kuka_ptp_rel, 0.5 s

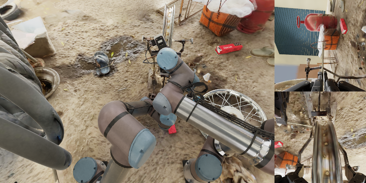R joints -38 -77 -105 -60 47 51, 544 -114 449, 76 -15 -64, 17 98 -4, 87. L joints -135 -118 -112 47 111 -93, 478 -220 338, 92 -38 -5, -6 -2 -100, 5. Camera -106 49 1092, 53 -1 -85, -1 -100 0

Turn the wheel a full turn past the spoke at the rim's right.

R: PTP_REL {A1 0.77, A2 0.90, A3 -2.14, A4 -0.85, A5 0.20, A6 1.91}
R: GRIP(87.2)
L: PTP_REL {A1 0.00, A2 0.00, A3 0.05, A4 0.00, A5 0.00, A6 0.00}
L: GRIP(0.1)
